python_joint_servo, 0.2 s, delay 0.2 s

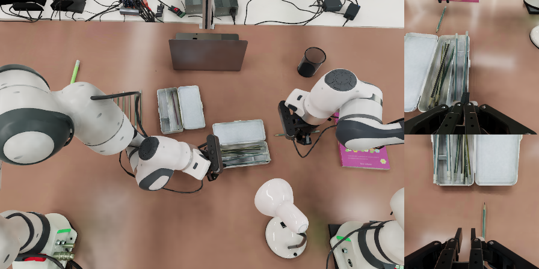R joints -66 47 88 -148 -66 126 -26, 360 -325 90, 0 1 -100, 99 16 0, 18. L joints -37 41 -26 -134 6 208 26, 252 -65 39, 9 -66 -75, -99 -13 -1, 0. Camera -23 14 965, 39 0 -92, 3 -100 1
right.servo_j([-1.150, 0.825, 1.533, -2.587, -1.148, 2.203, -0.446])
right.gripper.move(0.018)
left.servo_j([-0.643, 0.716, -0.450, -2.334, 0.103, 3.634, 0.445])
left.gripper.move(0.000)

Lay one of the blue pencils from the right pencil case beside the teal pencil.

right.servo_j([-0.936, 0.809, 1.511, -2.540, -1.117, 2.195, -0.308])
left.servo_j([-0.638, 0.725, -0.451, -2.334, 0.107, 3.624, 0.444])
